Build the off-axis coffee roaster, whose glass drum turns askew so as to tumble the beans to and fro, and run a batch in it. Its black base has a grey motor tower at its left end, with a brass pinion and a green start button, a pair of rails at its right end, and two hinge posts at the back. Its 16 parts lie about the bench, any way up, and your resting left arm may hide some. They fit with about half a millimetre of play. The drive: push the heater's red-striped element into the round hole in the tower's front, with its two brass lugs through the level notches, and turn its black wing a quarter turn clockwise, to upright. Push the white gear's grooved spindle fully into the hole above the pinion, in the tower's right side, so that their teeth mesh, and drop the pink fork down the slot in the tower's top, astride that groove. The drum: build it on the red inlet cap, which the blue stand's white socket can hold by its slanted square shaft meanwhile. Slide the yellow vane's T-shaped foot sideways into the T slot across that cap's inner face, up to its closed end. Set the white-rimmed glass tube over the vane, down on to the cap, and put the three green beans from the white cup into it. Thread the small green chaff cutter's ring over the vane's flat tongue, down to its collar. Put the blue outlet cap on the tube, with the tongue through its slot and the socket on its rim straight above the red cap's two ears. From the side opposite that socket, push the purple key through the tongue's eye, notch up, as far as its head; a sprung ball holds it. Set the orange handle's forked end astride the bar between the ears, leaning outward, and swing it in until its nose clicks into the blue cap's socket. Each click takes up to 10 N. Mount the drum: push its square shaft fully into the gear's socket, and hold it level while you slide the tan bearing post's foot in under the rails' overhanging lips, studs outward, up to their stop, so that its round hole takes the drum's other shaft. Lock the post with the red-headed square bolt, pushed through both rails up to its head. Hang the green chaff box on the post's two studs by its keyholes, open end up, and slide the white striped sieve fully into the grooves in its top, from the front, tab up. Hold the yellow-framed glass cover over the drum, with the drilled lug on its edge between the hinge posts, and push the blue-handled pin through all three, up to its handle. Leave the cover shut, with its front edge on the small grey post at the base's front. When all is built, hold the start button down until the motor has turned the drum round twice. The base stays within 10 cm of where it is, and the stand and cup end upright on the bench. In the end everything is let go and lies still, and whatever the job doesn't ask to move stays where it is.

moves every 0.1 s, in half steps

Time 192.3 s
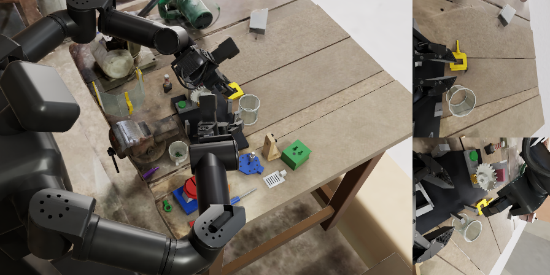C557 R515789454524562575597477488087e497722325 L521786485548582532544509411034e411715486

L510536515497494499500
L507530514500494500500e507524487
L505524511500494500500e506522490
L504522504
L503518505498496501500
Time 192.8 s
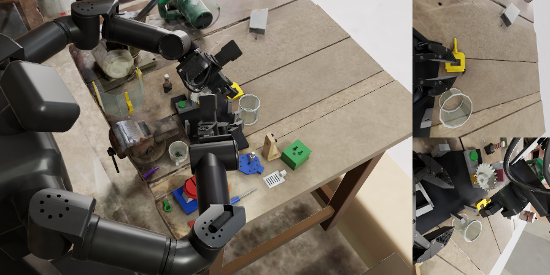C557 R515789454524562575597477488087e497722325 L523791488547581534548508413034e413718483

L504516507
L504518507500496500500
L504518507
L499514503
L496508502
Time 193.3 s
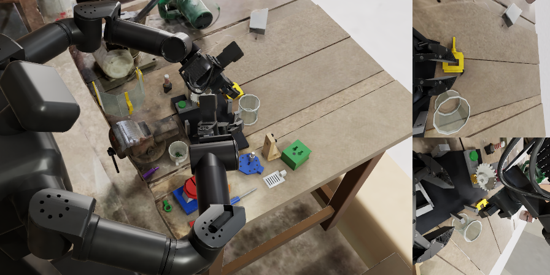C557 R515789454524562575597477488087e497722325 L524794489547581535550508414034e415719482

L496506502
L496506502
L496506502
L496506502
L496504502
L498504501
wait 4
L504512504497500499500
L511522508
